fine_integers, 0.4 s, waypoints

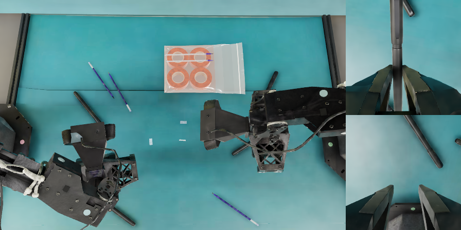R -15 -182 149, 1 -18 -98, 100 1 1, 26. L -52 171 110, 52 20 -83, 19 -97 -12, 8. Camera -167 7 801, 30 0 -95, 1 -100 0
-1488,-18242,14934,21131,21243,-1830,2585,-5195,17095,10958,-28440,-2212,-8271,849

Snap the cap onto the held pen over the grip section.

-1451,-18317,14878,21124,21362,-1750,2606,-5565,20071,8141,-27755,-11098,-4566,0
